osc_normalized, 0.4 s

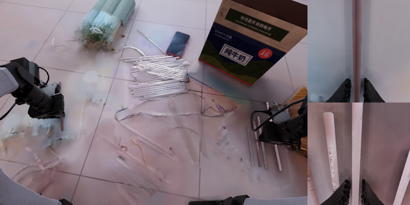R 223 -426 15, -1 0 -100, -18 -98 0, 16. L 338 343 13, -2 -1 -100, 26 -97 0, 16. Camera 119 -1 570, 43 -3 -90, -3 -100 2

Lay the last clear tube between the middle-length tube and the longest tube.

[-0.003, 0.002, 0.111, 0.000, 0.000, 0.000, 0.65, 0.000, 0.003, 0.117, 0.009, -0.005, 0.000, 0.99]
